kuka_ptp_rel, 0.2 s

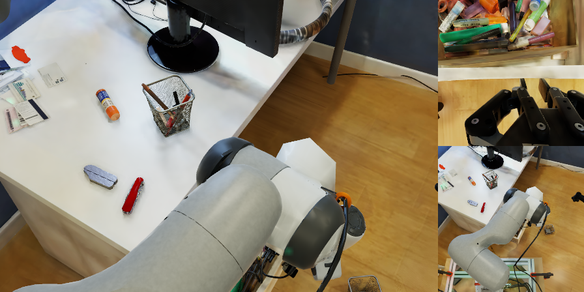R joints -35 82 3 -83 46 157 39, 482 -281 -300, 16 27 -95, 89 -45 2, 27. Camera -94 -152 900, 62 6 -78, 10 -99 0

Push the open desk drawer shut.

PTP_REL {A1 -0.47, A2 0.51, A3 1.72, A4 0.39, A5 0.43, A6 -0.76, A7 -0.53}
GRIP(26.3)
